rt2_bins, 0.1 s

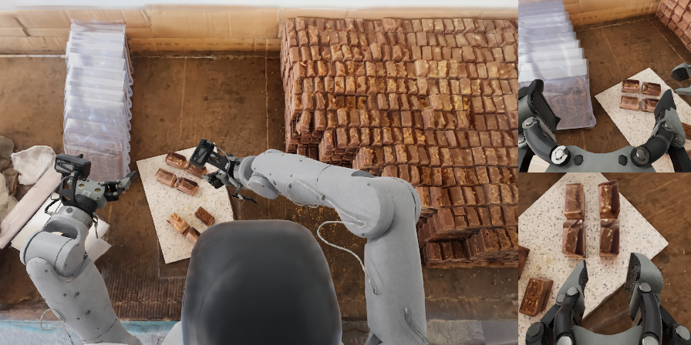R 507 122 80, 33 69 -65, 90 -43 0, 46. L 460 341 227, 93 -26 -26, -27 -96 0, 121. Camera 66 -7 1112, 39 -1 -92, -1 -100 1

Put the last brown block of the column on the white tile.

0 123 119 139 128 128 128 155 128 128 128 128 128 128 0
